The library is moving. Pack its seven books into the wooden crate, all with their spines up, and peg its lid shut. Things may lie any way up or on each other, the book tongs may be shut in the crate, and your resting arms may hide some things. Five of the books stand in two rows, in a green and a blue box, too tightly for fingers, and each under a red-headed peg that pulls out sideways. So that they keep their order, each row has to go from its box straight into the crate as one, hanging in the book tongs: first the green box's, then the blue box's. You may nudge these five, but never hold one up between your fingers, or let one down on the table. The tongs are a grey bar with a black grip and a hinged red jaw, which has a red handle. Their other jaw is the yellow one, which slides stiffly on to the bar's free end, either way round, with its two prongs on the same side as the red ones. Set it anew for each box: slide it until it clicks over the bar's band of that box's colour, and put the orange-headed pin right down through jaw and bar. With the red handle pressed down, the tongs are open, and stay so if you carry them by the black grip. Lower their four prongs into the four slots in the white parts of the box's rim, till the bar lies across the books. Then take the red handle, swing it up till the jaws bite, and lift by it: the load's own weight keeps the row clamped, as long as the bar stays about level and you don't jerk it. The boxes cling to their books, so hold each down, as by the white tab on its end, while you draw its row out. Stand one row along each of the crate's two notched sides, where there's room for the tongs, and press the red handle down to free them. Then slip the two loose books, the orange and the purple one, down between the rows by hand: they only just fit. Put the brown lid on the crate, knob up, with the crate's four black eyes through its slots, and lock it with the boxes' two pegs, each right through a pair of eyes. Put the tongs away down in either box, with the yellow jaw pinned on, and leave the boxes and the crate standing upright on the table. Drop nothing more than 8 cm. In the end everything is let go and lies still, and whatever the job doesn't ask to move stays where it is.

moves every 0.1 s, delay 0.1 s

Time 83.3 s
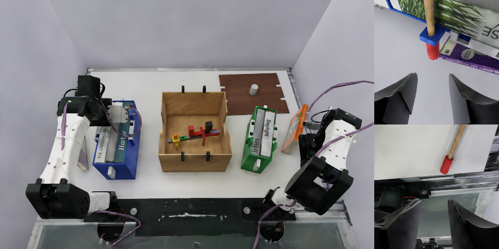C559 R611701328504600502600496495033 L410677369482586548502549413044

R471459549518479498500
R472464547516481498500
R476469542515484498500
R475472543513485498495
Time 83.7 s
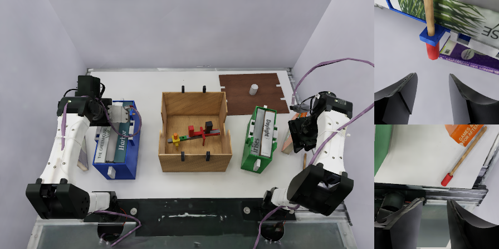C559 R603691340506599515598492517032 L410677369482586548502549413044

R474476544512484498495
R474479543511485498500
R472482541511485498500
R469482540511484497500
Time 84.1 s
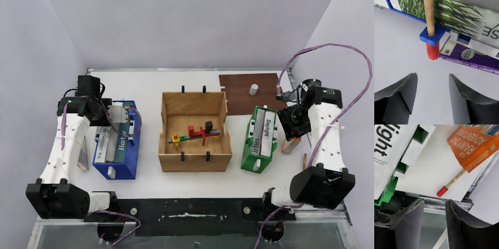C559 R595687349504598521593489534028 L410677369482586548502549413044

R473483537511486497500
R470484538512484496500
R468485538513484496500
R471485537513485496500
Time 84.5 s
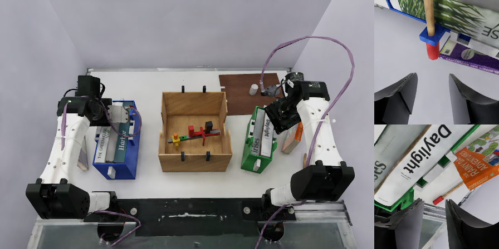C559 R586685355503597524586485549028 L410677369482586548502549413044

R466484538514483497494
R466484537514482497494
R470484534514484497500
R464483533514482497500
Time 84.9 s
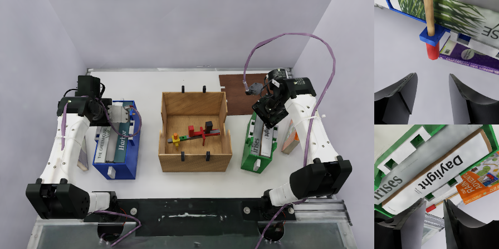C559 R576684361501596529575480563022 L410677369482586548502549413044

R461482533515481497500
R465482531514483498500
R461481529514482499500
R460480527514482499500
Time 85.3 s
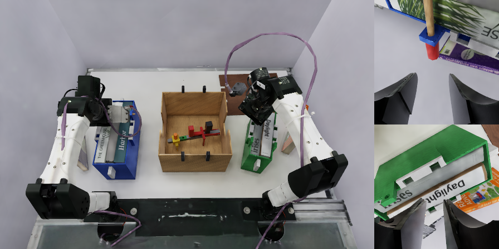C559 R566682364499594533561475575022 L410677368482586548502549413044

R461480525514483500500
R455480522514482501494
R453479520514482502494
R454479519514483502495
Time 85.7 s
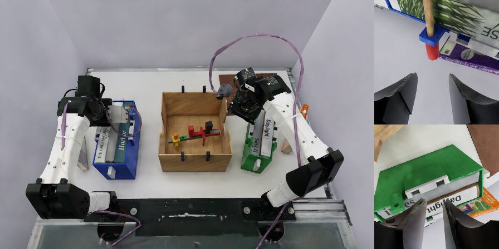C559 R556680366495593537547470583017 L410677368482586548502549413044

R451479516514482504500
R450479513514482505500
R449479512513482506500
R445478510513483507495
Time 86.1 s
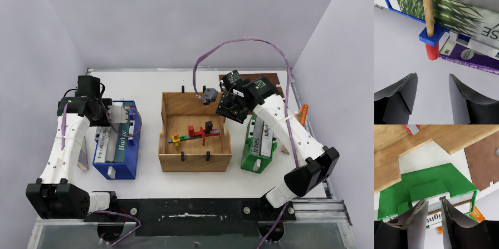C559 R544678366488591540530465589016 L410677368482586548502549413044

R443479508513484508495
R442480505512484509500
R453482507511488509500
R453481508511489509500
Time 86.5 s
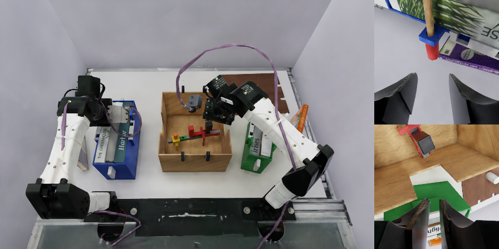C559 R530677363480589540516462591012 L410677368482586548502549413044

R450482506511490510500
R442481503512488511500
R449482504511490510500
R449482504511491511500
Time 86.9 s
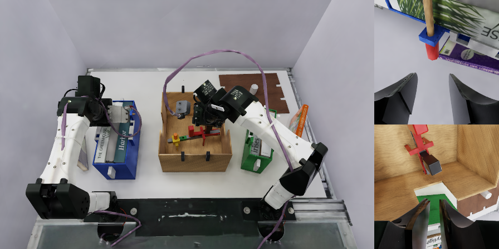C559 R519677360473588540507460591012 L410677368482586548502549413044

R448482505512492512500
R441482502513490513500
R448482503512491513500
R447484503512492514495
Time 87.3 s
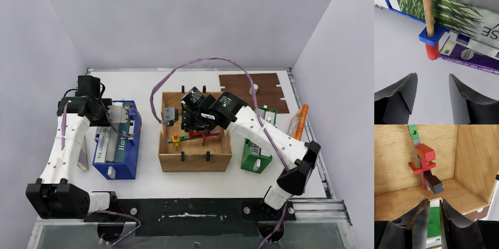C559 R508677357466584541499456590012 L410677368482586548502549413044

R447485503512492514495
R441488500513491514500
R448491500511492512500
R447493499510492512500
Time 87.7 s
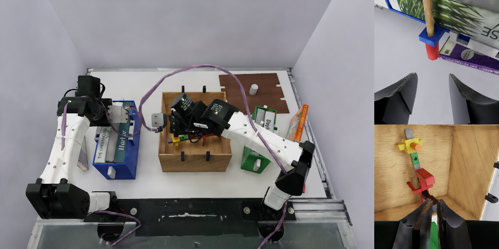C559 R496677355457579544495450586005 L410677368482586548502549413044

R447492500511493513500
R447491499511493514500
R443493495512491514500
R440492495512491515500
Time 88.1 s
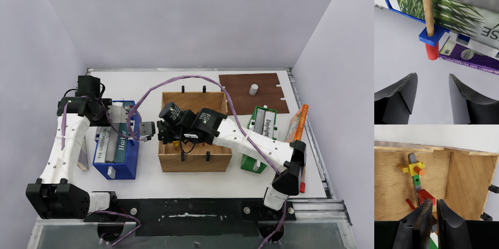C559 R485678352450575544491445583005 L410677368482586548502549413044

R449490499511493514500
R446489500511493514500
R445490501511493514500
R452488502510494514500
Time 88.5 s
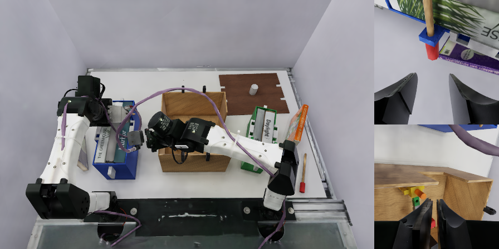C559 R474681350444569545488439578005 L410677368482586548502549413044

R454487501509495513500
R459483502509496514500
R459483502509496513500
R458483500508495513500
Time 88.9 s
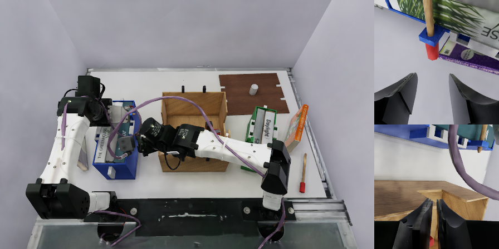C559 R465683349440566545486435575005 L410677368482586548502549413044

R458483501508495513500
R458479502508495514500
R457474503508496515500
R456470504508496516500
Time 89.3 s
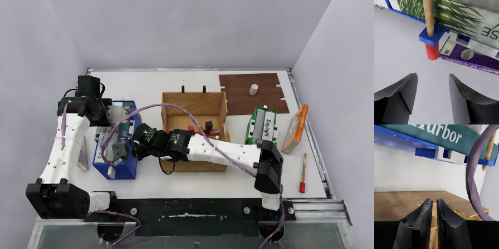C559 R459688348438565544483434573005 L410677368482586548502549413044

R455469503508496516500
R456471503508495516500
R458472503508495515500
R461473502507496515500
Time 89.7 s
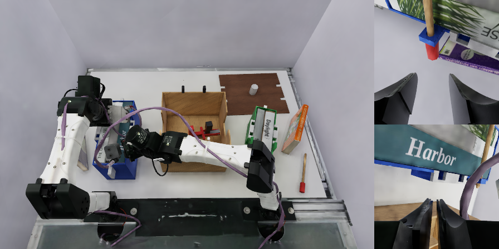C559 R451688349434561544483431570005 L410677368482586548502549413044

R464471502507496515500
R469470501506497514500
R471469501506497514500
R472469502505497514500
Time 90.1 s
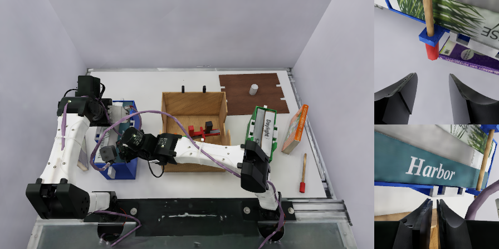C559 R447689349432559544482429568005 L410677368482586548502549413044

R471470502505497514500
R471472501505497513500
R470472501505497513500
R474472500505497513500
